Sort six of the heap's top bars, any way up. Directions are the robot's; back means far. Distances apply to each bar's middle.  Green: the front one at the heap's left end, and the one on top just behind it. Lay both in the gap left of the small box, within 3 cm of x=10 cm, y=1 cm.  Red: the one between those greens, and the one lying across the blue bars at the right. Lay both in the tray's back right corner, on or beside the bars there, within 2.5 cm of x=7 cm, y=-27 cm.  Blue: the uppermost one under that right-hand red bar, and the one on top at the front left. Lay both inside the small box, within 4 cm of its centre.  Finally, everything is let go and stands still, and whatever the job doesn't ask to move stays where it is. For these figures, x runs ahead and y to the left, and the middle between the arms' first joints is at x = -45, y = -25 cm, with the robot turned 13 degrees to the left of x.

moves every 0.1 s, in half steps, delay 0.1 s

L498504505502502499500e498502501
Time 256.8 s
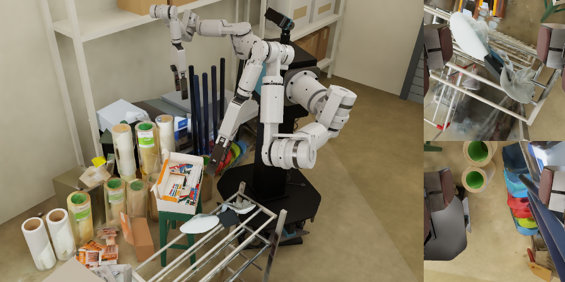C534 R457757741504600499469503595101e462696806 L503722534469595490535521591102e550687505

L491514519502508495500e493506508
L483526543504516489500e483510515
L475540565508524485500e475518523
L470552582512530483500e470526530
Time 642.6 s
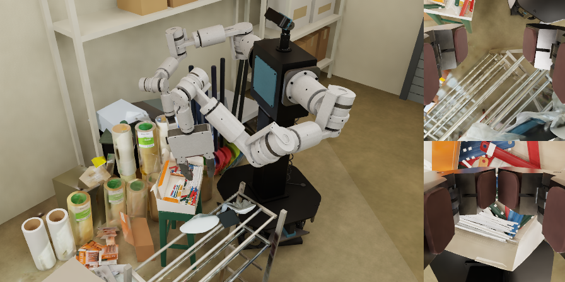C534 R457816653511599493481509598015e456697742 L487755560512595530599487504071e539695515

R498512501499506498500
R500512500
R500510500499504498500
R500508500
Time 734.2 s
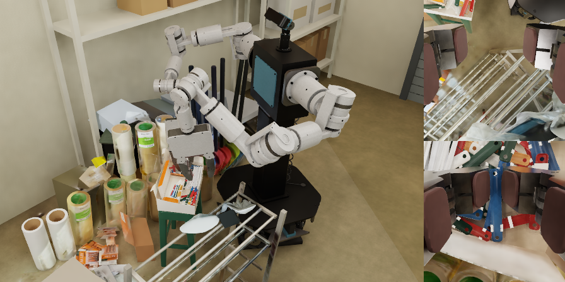C534 R462825656502597475402497481023e453701762 L487755560512595530599487504071e539695515

hold
hold
hold
hold
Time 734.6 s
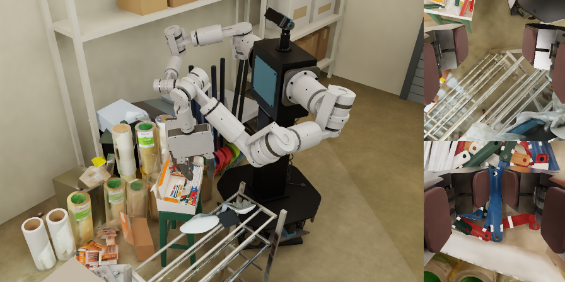C534 R462825656502597475402497481023e453701762 L487755560512595530599487504070e539695515

hold
hold
hold
hold
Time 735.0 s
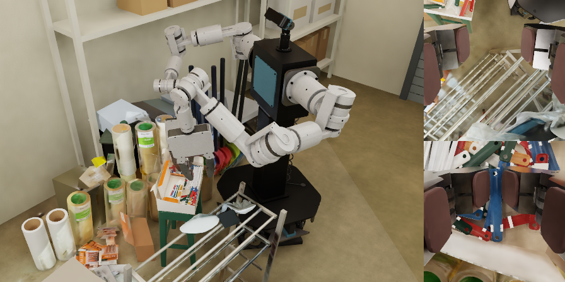C534 R462825656502597475402497481023e453701762 L487755560512595530599487504070e539695515

hold
hold
hold
hold
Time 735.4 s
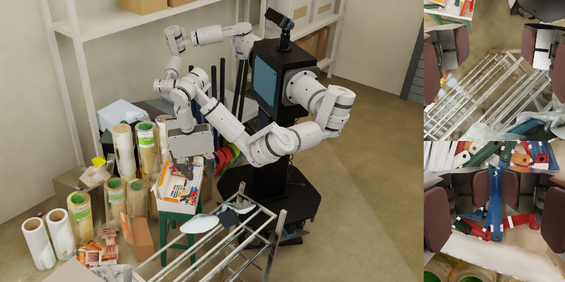C534 R462825656502597475402497481023e453701762 L487755560512595530599487504071e539695515

hold
hold
hold
hold
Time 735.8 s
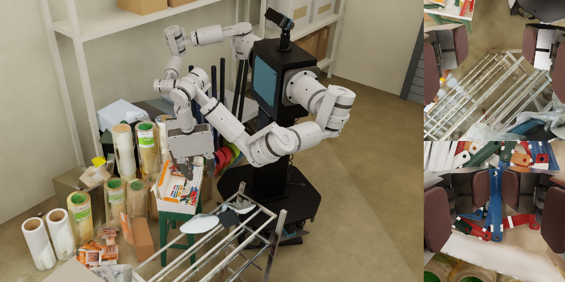C534 R462825656502597475402497481023e453701762 L487755560512595530599487504072e539695515

hold
hold
hold
hold
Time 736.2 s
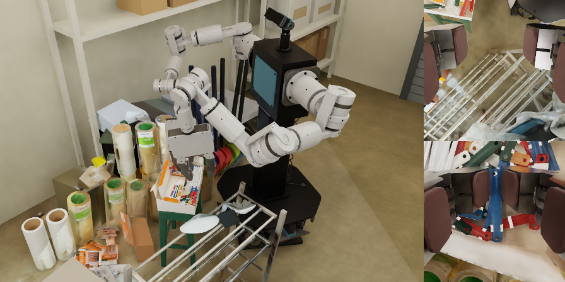C534 R462825656502597475402497481023e453701762 L487755560512595530599487504073e539695515

hold
hold
hold
hold
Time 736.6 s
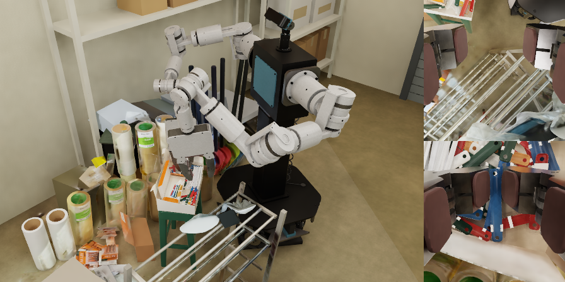C534 R462825656502597475402497481023e453701762 L487755560512595530599487504071e539695515

hold
hold
hold
hold
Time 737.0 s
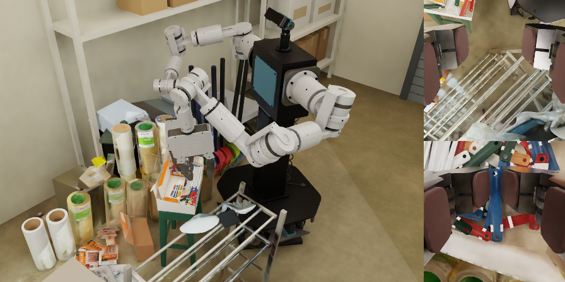C534 R462825656502597475402497481023e453701762 L487755560512595530599487504070e539695515

hold
hold
hold
hold
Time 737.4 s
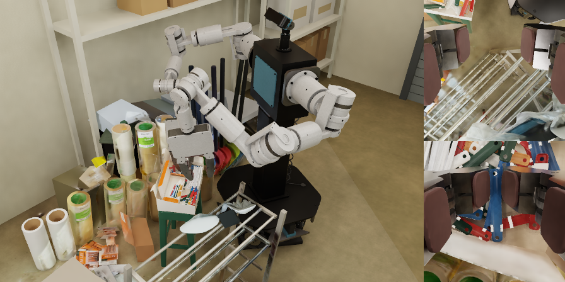C534 R462825656502597475402497481023e453701762 L487755560512595530599487504070e539695515

R500502500500500500494
R498502501500500500494
hold
hold
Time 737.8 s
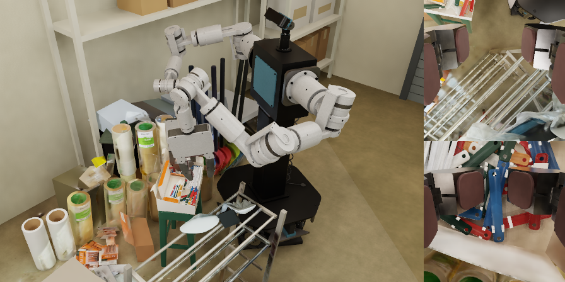C534 R462825656502597475402497481016e453701762 L487755560512595530599487504071e539695515

hold
hold
hold
hold
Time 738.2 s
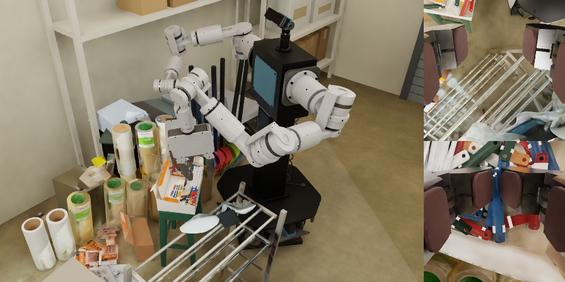C534 R462825656502597475402497481018e453701762 L487755560512595530599487504073e539695515

hold
hold
hold
hold
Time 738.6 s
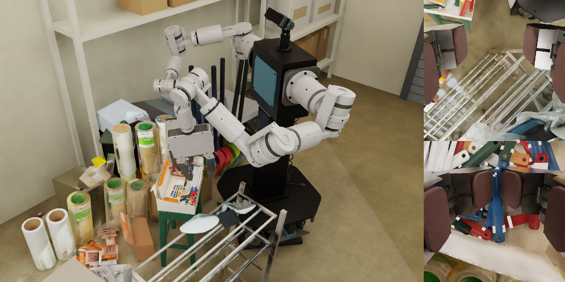C534 R462825656502597475402497481018e453701762 L487755560512595530599487504073e539695515

hold
hold
hold
hold
